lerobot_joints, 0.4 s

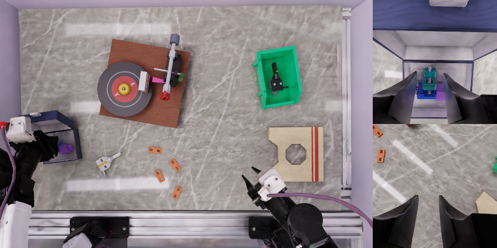R joints 24 47 43 -33 -13 -8, 222 -165 190, 62 53 -57, 65 -76 -1, 31. L joints 31 84 44 -12 15 17, 311 451 66, 66 9 -75, 15 -99 1, 39. Camera 359 1 856, 0 1 -100, 0 -100 -1
{"right_j1.pos": 24.4, "right_j2.pos": 46.8, "right_j3.pos": 43.3, "right_j4.pos": -32.9, "right_j5.pos": -12.9, "right_j6.pos": -8.1, "right_grip.pos": 36, "left_j1.pos": 31.0, "left_j2.pos": 83.6, "left_j3.pos": 44.0, "left_j4.pos": -12.2, "left_j5.pos": 15.1, "left_j6.pos": 17.1, "left_grip.pos": 45}

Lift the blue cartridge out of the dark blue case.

{"right_j1.pos": 24.4, "right_j2.pos": 46.8, "right_j3.pos": 43.3, "right_j4.pos": -32.9, "right_j5.pos": -12.9, "right_j6.pos": -8.1, "right_grip.pos": 37, "left_j1.pos": 31.2, "left_j2.pos": 83.6, "left_j3.pos": 43.5, "left_j4.pos": -11.5, "left_j5.pos": 15.2, "left_j6.pos": 17.2, "left_grip.pos": 45}
